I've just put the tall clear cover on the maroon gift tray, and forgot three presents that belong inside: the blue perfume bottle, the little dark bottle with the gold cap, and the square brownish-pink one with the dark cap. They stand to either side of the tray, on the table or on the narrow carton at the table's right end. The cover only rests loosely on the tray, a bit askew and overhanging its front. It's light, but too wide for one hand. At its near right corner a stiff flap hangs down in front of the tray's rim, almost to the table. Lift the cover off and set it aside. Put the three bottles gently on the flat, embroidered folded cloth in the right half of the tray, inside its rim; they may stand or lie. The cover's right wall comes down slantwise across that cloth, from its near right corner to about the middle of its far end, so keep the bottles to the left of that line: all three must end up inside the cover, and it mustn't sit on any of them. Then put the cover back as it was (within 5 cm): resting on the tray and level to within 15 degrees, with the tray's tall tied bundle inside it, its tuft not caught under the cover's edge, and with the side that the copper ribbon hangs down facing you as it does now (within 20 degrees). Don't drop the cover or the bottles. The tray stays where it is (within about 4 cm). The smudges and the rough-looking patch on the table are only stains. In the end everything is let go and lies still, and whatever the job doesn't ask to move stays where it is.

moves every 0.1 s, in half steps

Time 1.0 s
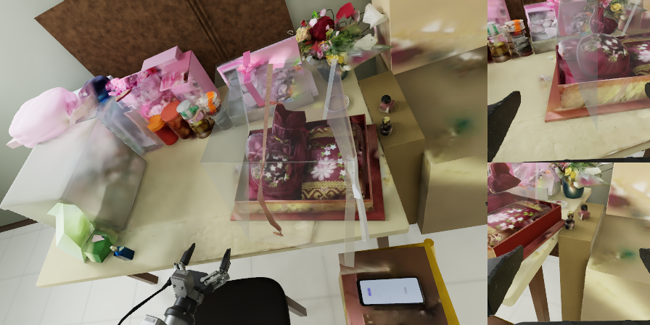C548 R565666325468526591594497533101e586677169 L406665317523525594597504476100e398677164

R486498513506496493500 L501494521500504500460
R475498525511490488500 L502486542500508500460
R454496546519480480500e553488542 L502472577502514500460e399480582
R440498559526476471500e567488564 L502464601502520499460e375460607
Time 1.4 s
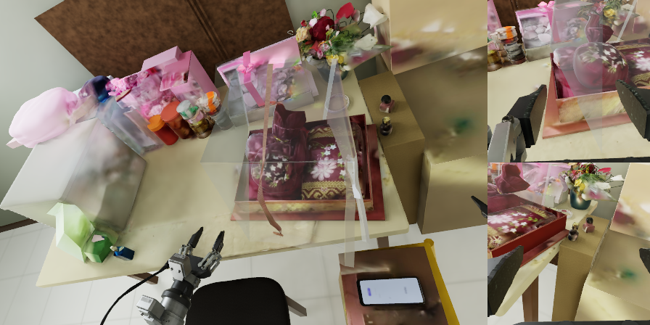C548 R558664331463520591589481541101e593676175 L407661327530524592595503468054e386675176

R430500567529474468500 L500464615502522500460
R427500570529472468500 L497464621502522500460
R428498573531472468500 L500460624502522500468e405424635
R430496573531472466500 L496460625502522500481e415410634
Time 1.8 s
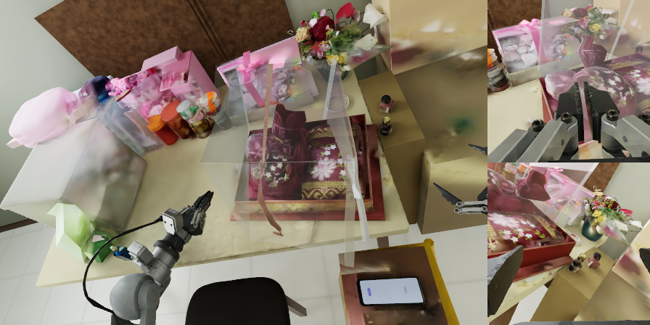C548 R543663345449510585572451549101e604674194 L408653351546522586588503453002e367664202

R430498575529472466500 L498468623500520500495
R430496575531472466500 L502470624500520500500
R430496575531472466500 L524474619502516500500
R430498575529472466500 L538480614502510499500
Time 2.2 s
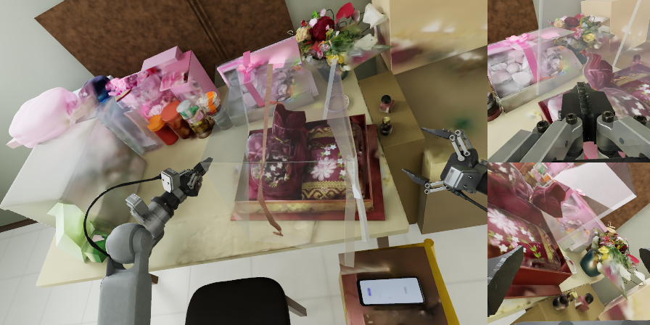C548 R529662359434507575546425547101e607674218 L411648374556522580581504442000e363657228

R432492576531472466500 L548494582500506498500
R431492578531472466500 L537498557
R426492583526478471500 L518500527e504490526
R421490586522482479500 L508502510e493486504
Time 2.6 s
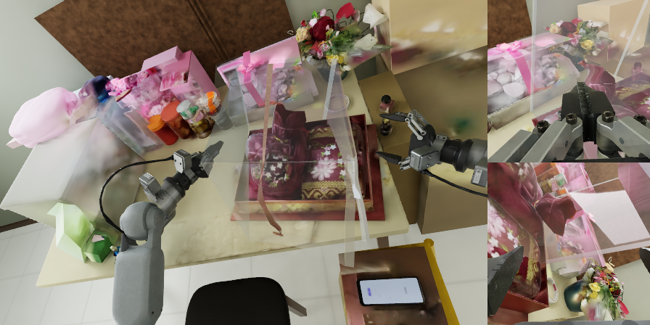C548 R514661374423509563519409536101e601675242 L417647384558521579580504440000e367658240

R434490566513488489500
R454494551503496495500
R479500526
R490500508
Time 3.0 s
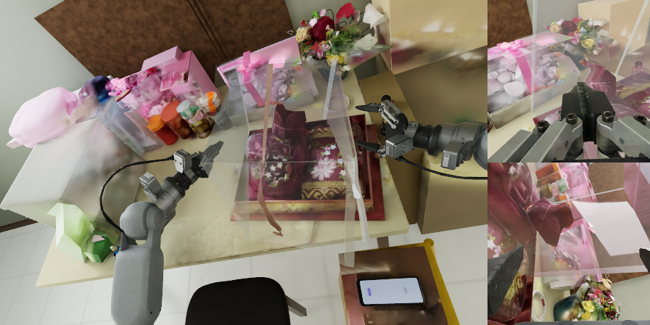C548 R505659382421509561515407533101e594675254 L417647384558522579580504440000e366657240

hold
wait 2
R487500501 L513500499
R477498501 L523502498
R469496499 L534506496
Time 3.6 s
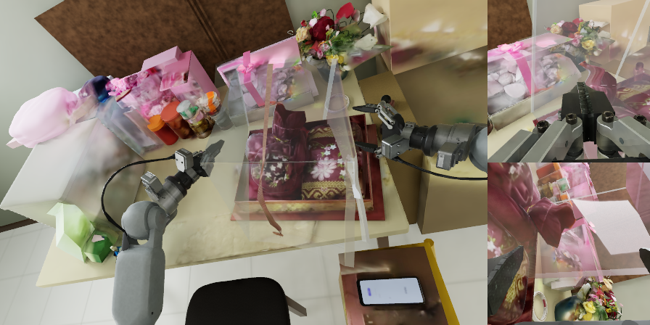C548 R503660382421510561514407533101e593675255 L419647384557521579581504441000e367658240

R469494499 L534510494
R473494500 L530508495
R478494499 L526506496e494492499
R484496500 L519506497e492488498
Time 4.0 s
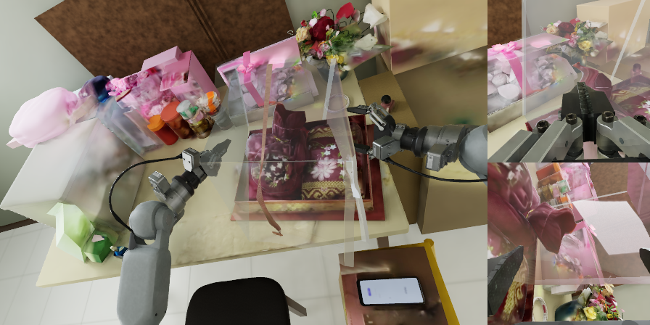C548 R499659383422510561514407534101e591676256 L423648384557521580581504441000e367658241

R484496498 L517506496
R486478497 L517488496
R489462495 L518470494
R489424495 L519432497
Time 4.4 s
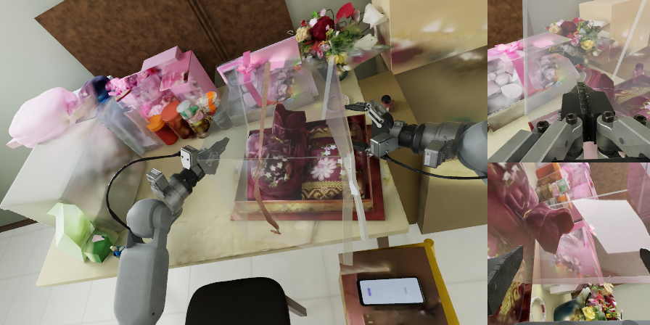C548 R499656383422511562514407535101e591675258 L423645385555523580582504442000e366656242

R490400498 L521406497e491462527
R492374500505498503500 L521380499502506499500e490452533
R492372498 L521380499
R492376498 L521386499
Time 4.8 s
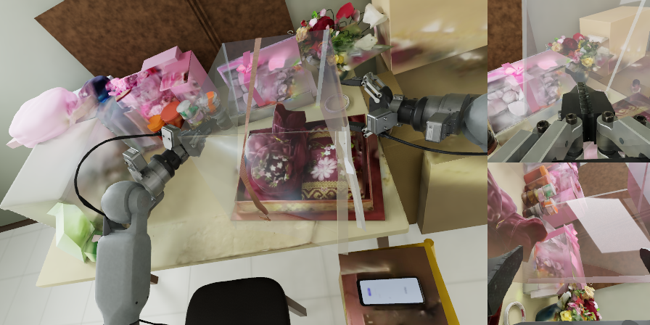C548 R499638384422511562515407535101e591670264 L423626385556523580581504442000e365648247

R490382498 L521394499
R490410498 L519420499e493450521
R491430496 L519440497e487450509
R489466495 L517478496
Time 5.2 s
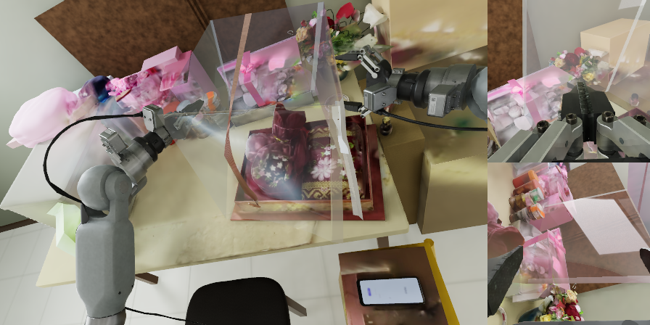C548 R499620385422510562515407533101e590664271 L423608386556522580581504442000e364639252

R491484496 L520496495
R491494494 L520506495
R491494494 L520504495
R489492493 L518504494
R489492493 L518504494
R491492494 L520504495
R491492494 L520504493
R491492494 L520504493
R491492494 L520504493
R491492494 L520504493
R491494494 L520504493
R491494494 L520504493
R474492489 L504504484500502498500
R454492485502496500500 L487504476
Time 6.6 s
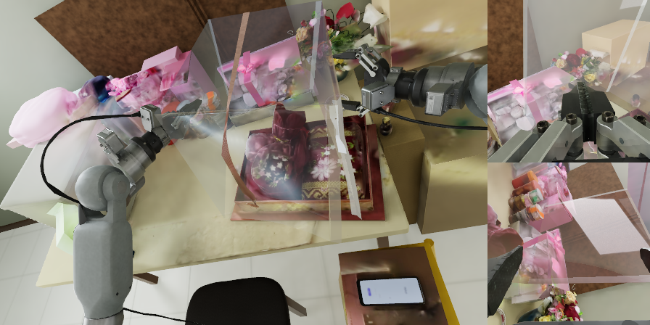C548 R497620385422510562515407534102e588664272 L421608385555521581582504443000e362638250

R422492474502492499500 L456506462500500500500e467474442
R405490468502492499500 L436504451500500498500e459464424
R384492459504490499500 L416508446500498500500
R379494458504490499500 L411510443500498500500
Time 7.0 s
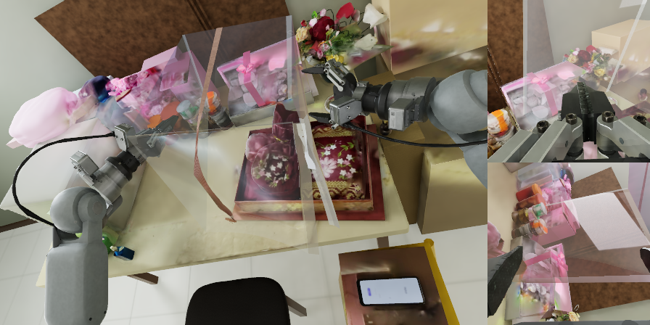C548 R479619380420510559512407533102e582665276 L403608377552520583584504446000e355632235

R375494457502488500500 L407510442500498498500
R375492457502488500500 L405510441499496498500
R377496457504488499500 L407516442499496498500
R375498457504488499500 L407518442500496498500
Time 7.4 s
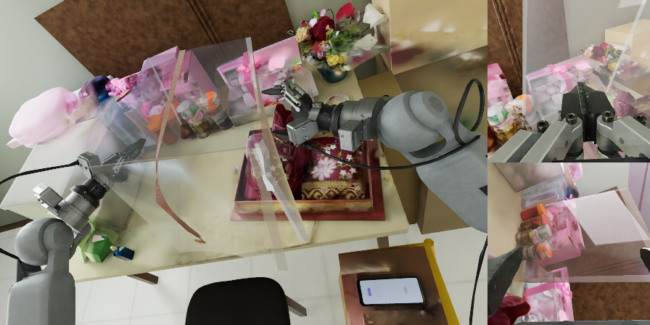C548 R457619374417510554510406533102e571666281 L381608366548518586587504451000e351623218

R377506457502488499500 L409526444499496498500
R378512459502488499500 L409532444498496500500
R380520462502488499500 L413542445498496500500
R380526462502486499500e455484522 L413546445499494498500
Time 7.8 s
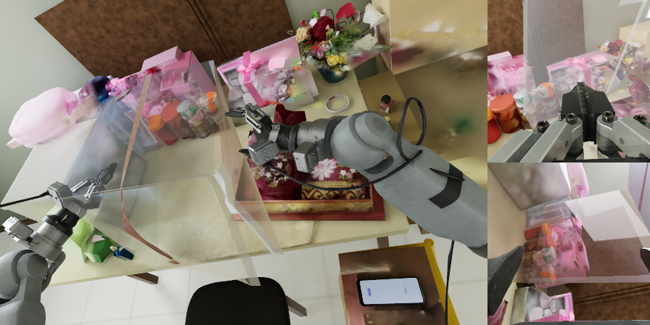C548 R434622367413510549507405532102e559665285 L359611355542516589590504457000e351610204

R382530462502486499500e461478523 L415552444497494497500
R384532463503488497500 L417556444497496497500
R382534462503486497500 L415556446499494498500
R382532460501486496500e447474522 L415556446499494498500
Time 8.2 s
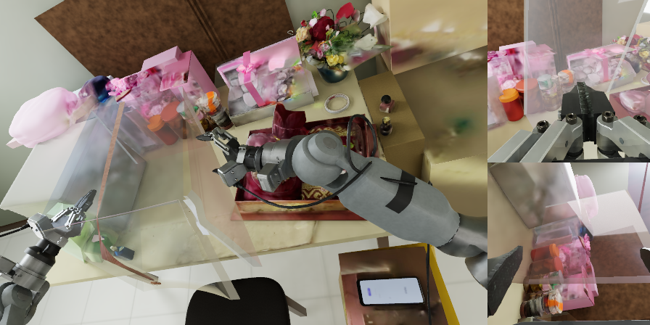C548 R412628362410511542503405531102e550663288 L338619344536514592593503464000e353602198

R389546464500488498500e456474520 L426566449499496498500
R395558466502488499500 L431576454499496498500
R419584470502490499500 L453602466
R438598474500492498500e481508495 L471616476497500497500
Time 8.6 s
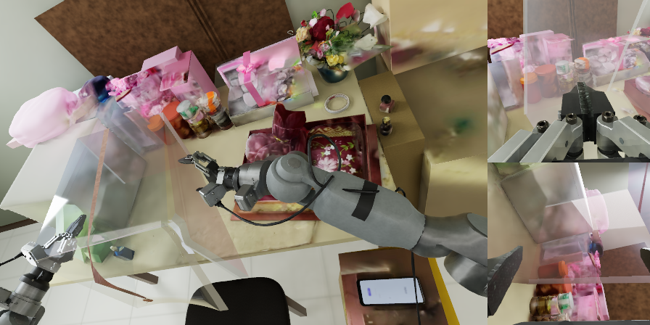C548 R395641358408511538501404529102e542661290 L322633336530513594595503469000e353602198

R465616483e502514492 L497632489e492526533
R481618485 L512634495497504497500
R492616490 L523630499497506497500
R493608488 L525620500497506497500
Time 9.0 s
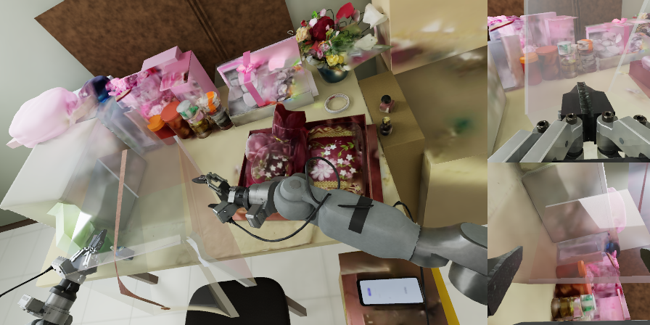C548 R393663358408512537500404529102e543665287 L320656335529513595595503470000e351608204

R493580488e504510493 L525590500497506497500
R491556485e504498501 L523568499497506497500
R491534485 L523546499499506498500
R491526487 L522538501499506498500
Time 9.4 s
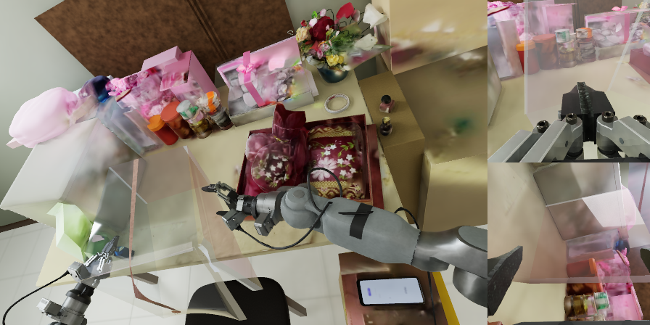C548 R393674358408512537500405530102e543667286 L320666335529514595595502470000e351613208

R493514488 L522526501499506498500
R491504485 L522516501
R489498485 L520508501
R489496485 L520508501
R489496485e499494504 L520508501
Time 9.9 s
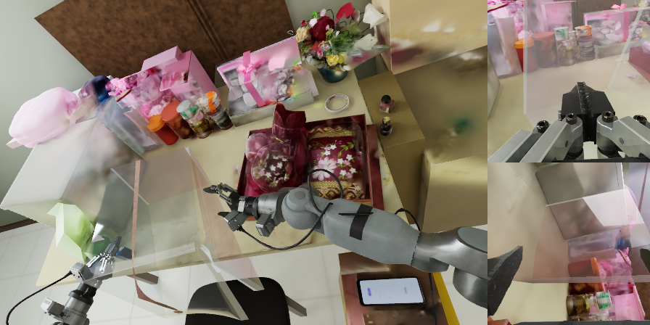C548 R393675358408512537500405530102e543667286 L320668335530514594595502470000e351615208

R491498485 L522508501
R491496487 L524508502
R493496488 L524508502
R493496488 L524508502
R493496488 L524508502
R491496487 L522508501
R491496487 L522508501
R491496487 L524508502
R491496487 L524508502
R491496487 L522508501
R491496487 L522508501
R500496490 L515506499
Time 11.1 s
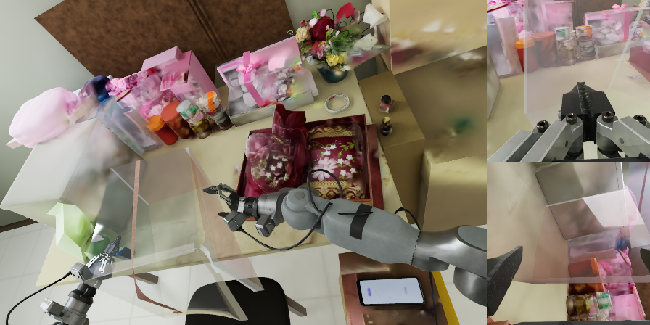C548 R393675357408512537500405530102e544666286 L320668334530514594595502470000e351615208

R508496492 L507506498
R529488499 L483504494
R548480508500500502500 L457500491500498500500
R585462521488512505500e575492496 L428514482489478501540
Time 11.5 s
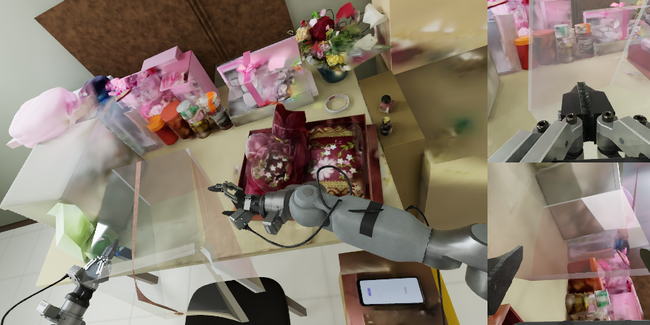C548 R400673358408512537501405532102e551666286 L314669333528515595596501471003e351616209

R608444521480520507500e594496488 L420532472479462501540
R616430512475524510500 L435552463471456499535
R614424506472526514500 L453564466470454497515
R622444508469528515460 L462564470470456497505
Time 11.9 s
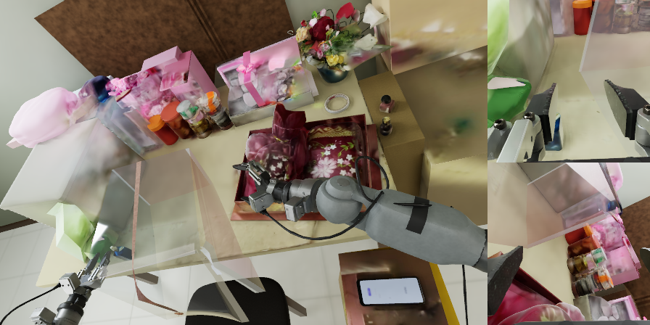C548 R424662362415514551515414549097e568667281 L298677327495533594600499505041e352604203

R628454515468530515460 L462560470470456497500
R633480521466532514460 L474544479478468497500
R632490524465532516479 L488528489486480497500
R632512531466532514491 L495516497492490498500
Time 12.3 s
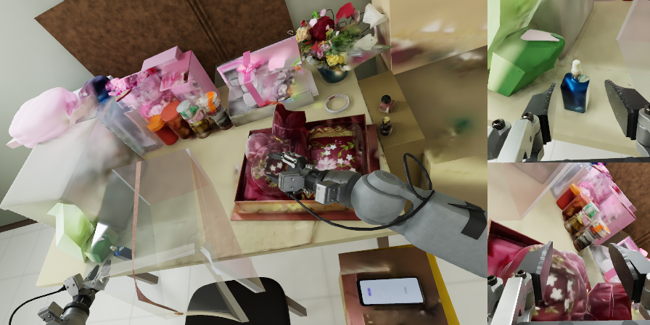C548 R450659367426522564535431564053e581670272 L292685323476546586596500527042e353599201

R633518535466532514500e536530445 L504504501
R633524537466532514500e529528448 L504500501
R635526536466532514500
R637528538466534512500 L504502501
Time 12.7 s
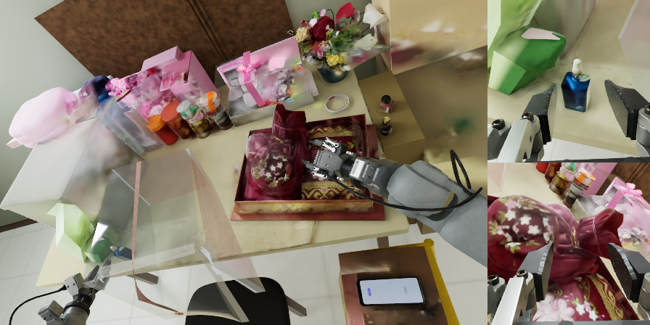C548 R476664374439533572556453568052e588673263 L292685323475546585596500528042e353598201

R636526540466534512500 L504502501
R634526540466532514500 L504502501
R642528543467532508500 L504502501
R640532541467534508500e582388500 L504502501
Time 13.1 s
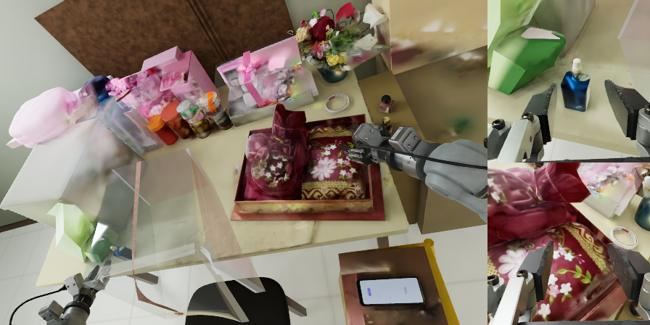C548 R502670380451546574575478563052e602660261 L292685323475546585596500528042e353598201

R638532540467534508500
R635540546469530507500
R629548553471528507500e529438501
R615568559478522505500e512458509
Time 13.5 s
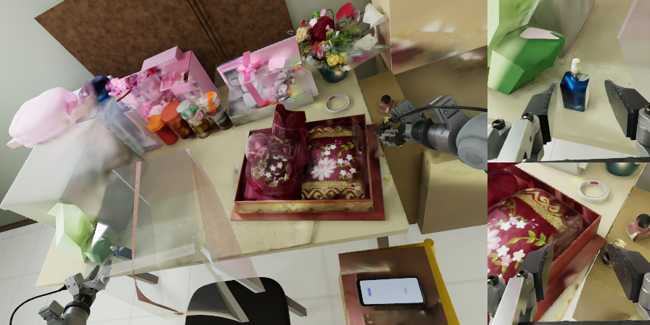C548 R526678389461559571587496550052e610646261 L292685323476546585596500527042e353598201

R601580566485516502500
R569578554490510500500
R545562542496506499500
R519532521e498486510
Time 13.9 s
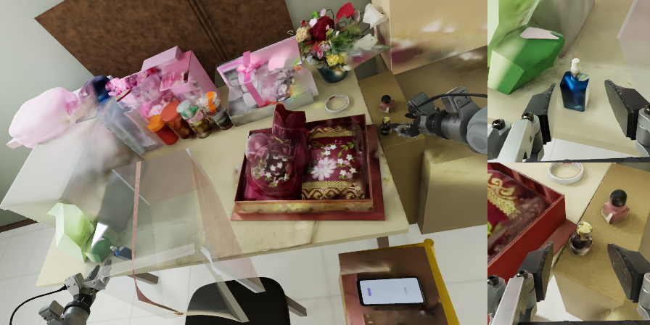C548 R537690398464562570589500545052e609645263 L292685323476546585596500527042e353598201

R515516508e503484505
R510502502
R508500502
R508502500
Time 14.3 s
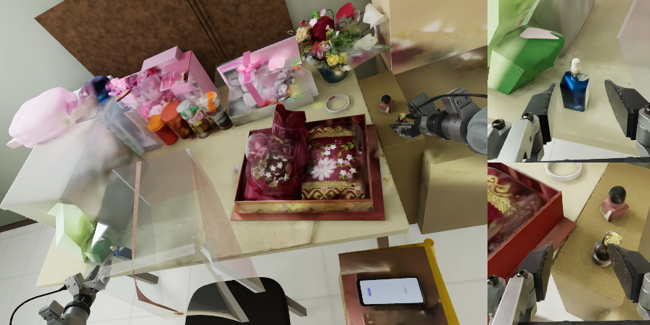C548 R537691399465562570589500545052e609643264 L292685323476546585596500527042e353598201

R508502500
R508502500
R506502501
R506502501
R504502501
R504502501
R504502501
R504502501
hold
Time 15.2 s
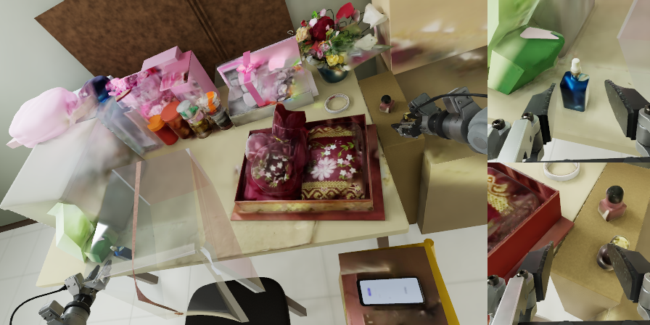C548 R538691399465562570589499545052e609644264 L292685323476546585596500527042e353599202

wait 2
R515512506500510500500 L495510513
R530522514500522500500 L489520526
R538540522498532501500 L481534543
R540546530500538502500e480518516 L474538553
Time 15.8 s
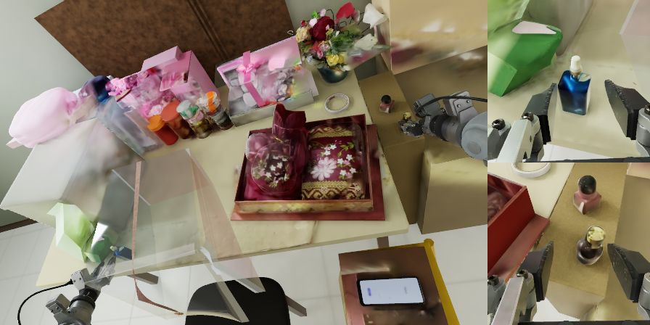C548 R546696403479562575596499527052e607647265 L291691329476548585596500527042e351606205

R523548539500524500500e475508527 L474532555
R504548542499508498500 L474522553
R497534545 L477512544
R498532541 L482510539
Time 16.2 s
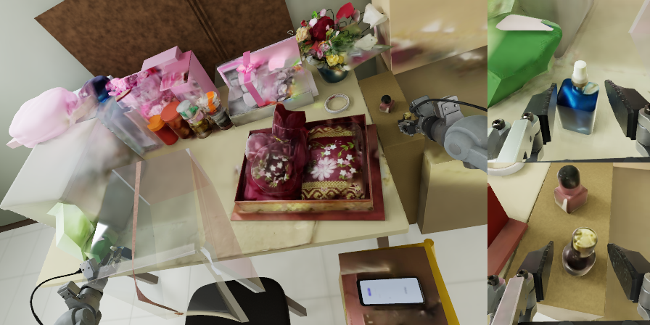C548 R547704410485562577598499521052e602649270 L288697337476547585596500527042e351619210

R500518525500500500460 L486502521502498500460
R502506509500500500460e498492508 L494496509502498500460
R503496503500500500460 L496494501502498500469
R502498500500500500476 L496496501502500500485
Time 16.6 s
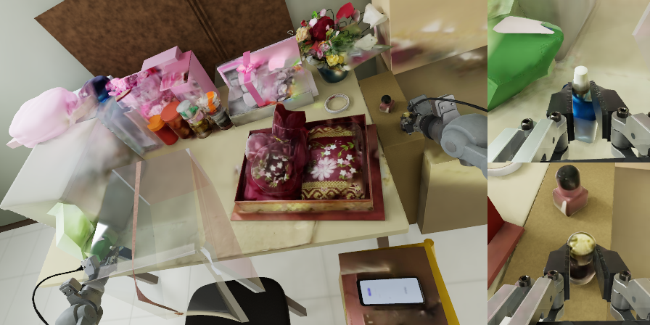C548 R546706413484562577598499521023e600648272 L287698340476547585596500527015e351622212

R502500499500500500479 L496496501502500500485
R502500499500500500479 L496496499502498500485
R500502500500500500479 L498496501
hold
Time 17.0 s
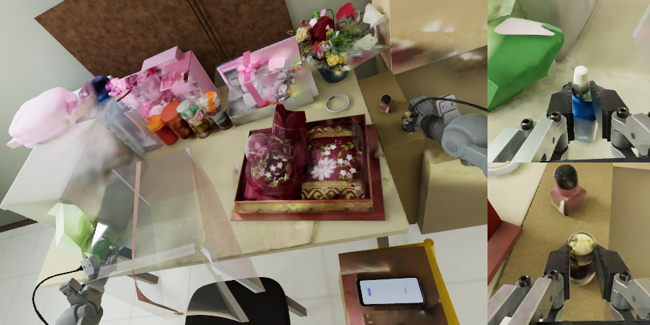C548 R547706413485562577598499520023e600648272 L287697340476546585596500528015e351622212

L496498499
L496498499
L496498499
L496498499
L496498499
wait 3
R500474500 L500474500
R500448500 L500450500502500500490
R500398502 L501402504508502502490
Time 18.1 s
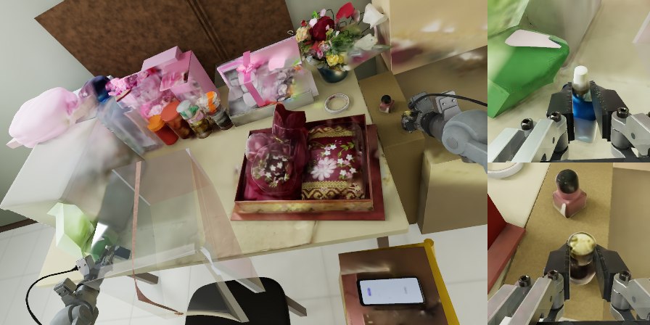C548 R547702412485564575598499521023e601646273 L286691339475546585596500528015e351618210

R499362506 L505374505510502502490
R462360503503498503490 L505356505510500502490
R430378499503496503490e494452525 L508356508510500502490
R385432490504490501490e477468535 L510356509510502502490
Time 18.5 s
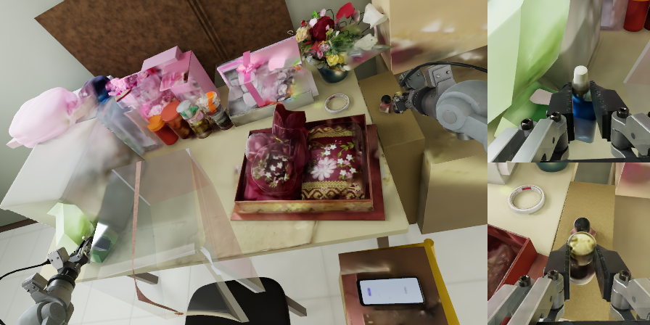C548 R538679412483563576598500522023e600639276 L286665339474540588596500528015e352606203

R367472488503488497490 L509354506512502503490
R353504480500486500490 L507352506512502503490e512446476
R354502480500488500490 L509354506510502502490e513450481
R362500482500490500490e444492542 L515358508509502504490
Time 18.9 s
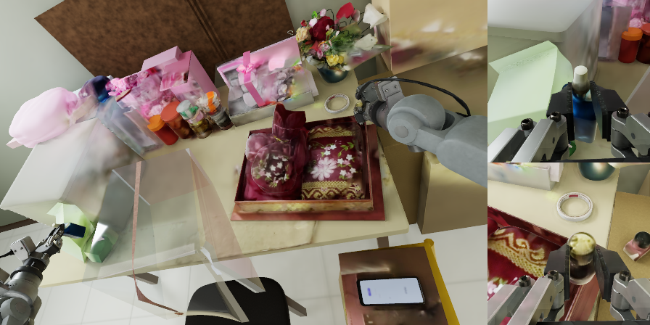C548 R510678409477563575596500529023e590639284 L286637340473534590596500528015e354597198

R356504481500488500490e438486544 L520358509510502502490
R366500485502488499490 L547366518510504502490
R368504486500490500490 L568370525512506503490
R416534491 L606408537508510502490
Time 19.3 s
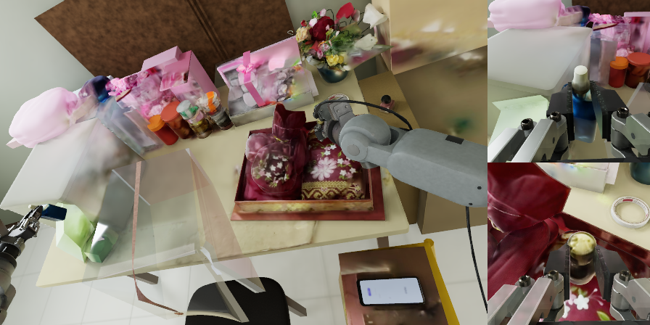C548 R482680405471562573593500537023e578639291 L295613343474529592596500527015e356592195

R461558499e477502511 L625438543506512501490
R501564502e498496501 L641472547502514500490
R502544499 L641492547502514500490
R501510502502498500526 L645500546500514500490
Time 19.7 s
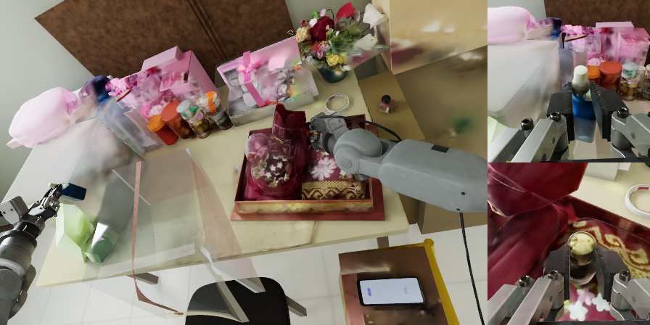C548 R480689405471563573593500537024e575639293 L320609351481527594598501520015e356591194

R500502502502498500526 L645502548500514500490
R504502501500500500522e503478505 L647502547502514500490
R502502500500502500507e502472507 L645506546502514500490
R505496503 L645506546500514500490
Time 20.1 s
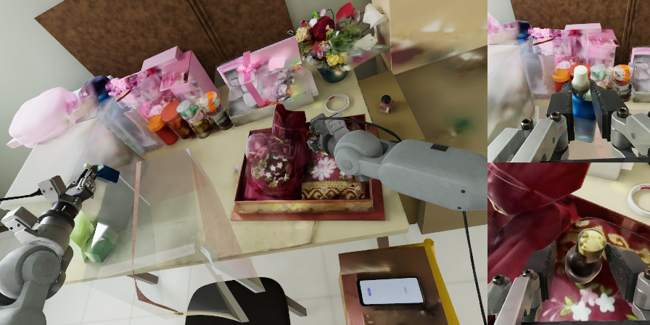C548 R479690405471562573593500537047e576636293 L346611360488527595599501513015e354600200

R505496503 L645502546500514498490
R506480491 L646498544502514499490
R511460482 L644496544504514499490e505702623
R523432475502500500511e539458491 L648482545508514494490e523630617
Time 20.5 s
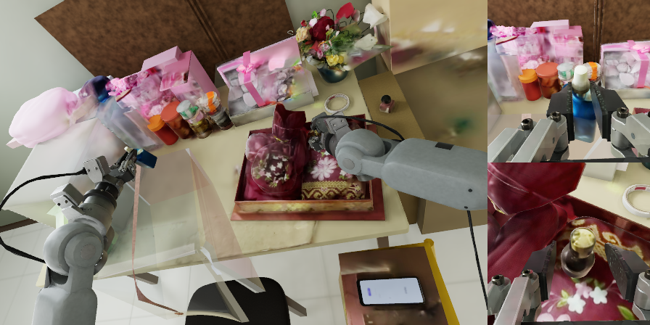C548 R481686403472563573593500536049e579634292 L373614369495529596600500505015e352630219

R534416469502500500511e549450485 L642476543506512500490
R575444496506504500508 L644492544502514500490
R601482517510508502500 L644500542502514500490e522508586
R622512530508512502500 L639504539500512500490
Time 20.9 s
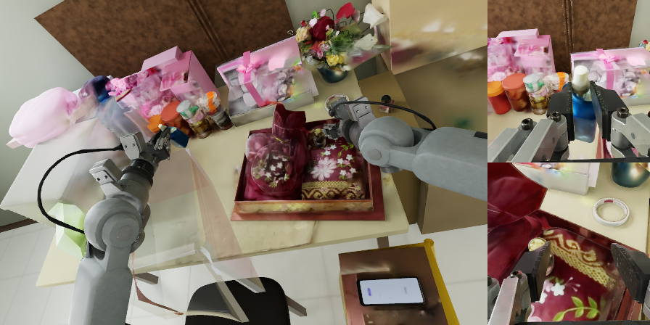C548 R498677404474559577595499532058e590629287 L399614377502527596600500498015e357637237

R619522527506510501500 L641512537500512502490
R620520532508512502500 L642520533498510501490
R625520535508512502500 L639526530498508501490e543508583
R619532536506510501500 L638538524496508501490e547508576
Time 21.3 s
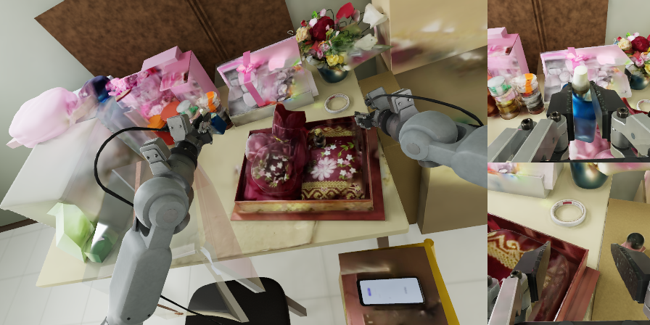C548 R520680410478554582597500526058e599631280 L425619384507529595600500493015e366641254

R619540542506512501500 L633546519494506500490
R600562545504510501500e503538486 L629560511492504500490
R583580549502508499500e488546497 L624566506492504500490
R552572540 L618578498489500501490e552508554
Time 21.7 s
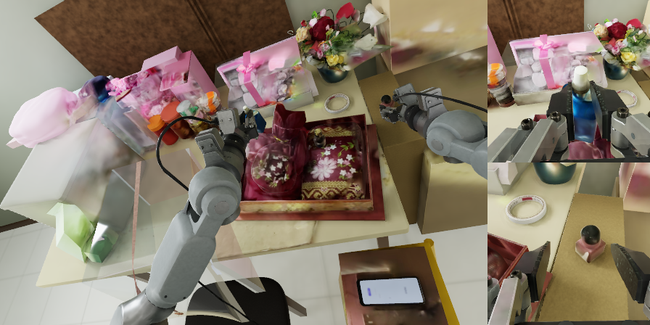C548 R538692419482551584598499521058e600636278 L449631386508535593600499492015e378646268

R532556531 L611588494489498501490e553502552
R515526516 L611588493489500503490
R509514504 L607590492487498503490
L598596494489498501490
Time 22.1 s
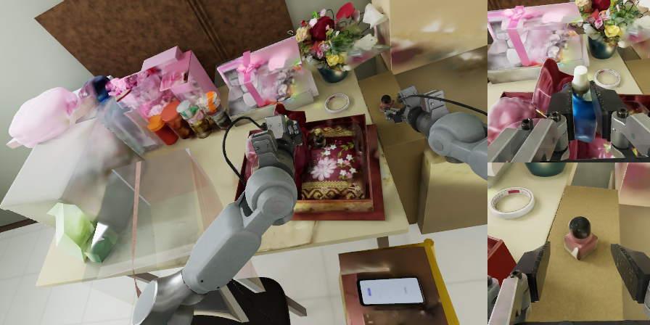C548 R540697422483551584598499520058e597639279 L470649385505542591600500494015e390649277

L588602495489500501490e554514530
L553610503491500502490e530512514
L529606509
L510598509
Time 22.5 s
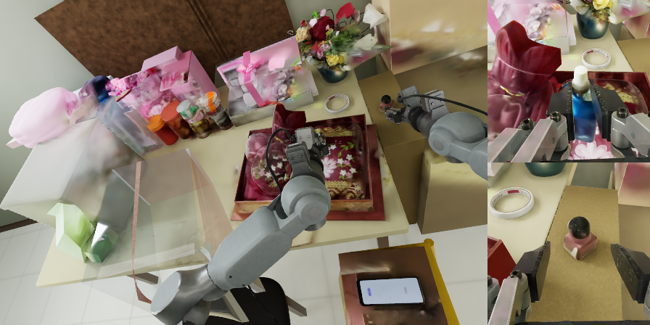C548 R541697422483551584598499520058e597639279 L480669386505546589600500495015e396654279

L507590504
L503558503
L502538500
L504514499
